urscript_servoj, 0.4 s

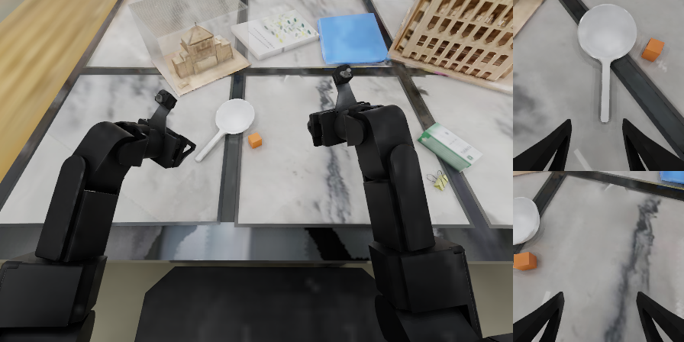R joints -13 4 10 -107 -8 5 73, 580 -129 117, 69 19 -70, 29 -96 2, 73. L joints 8 -21 -3 103 30 -23 -67, 547 203 87, 59 -36 -73, -54 -84 -2, 52. Torso joints 269. Base. Camera 220 25 515, 50 1 -86, 1 -100 -1
servoj([-0.2205, 0.0679, 0.1718, -1.8599, -0.1409, 0.0827, 1.2698]) # right
rq_move(68) # right
servoj([0.1413, -0.3644, -0.0577, 1.8047, 0.5251, -0.4075, -1.1738]) # left
rq_move(122) # left
set_torso([0.269])
set_base([0.000, 0.000, 0.0000])

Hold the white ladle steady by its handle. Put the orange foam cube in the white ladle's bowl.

servoj([-0.2750, -0.0781, 0.3527, -1.7207, -0.0354, 0.0118, 1.3347]) # right
rq_move(80) # right
servoj([0.1413, -0.3732, -0.0794, 1.7863, 0.5354, -0.4311, -1.1775]) # left
rq_move(128) # left
set_base([0.000, 0.000, 0.0004])
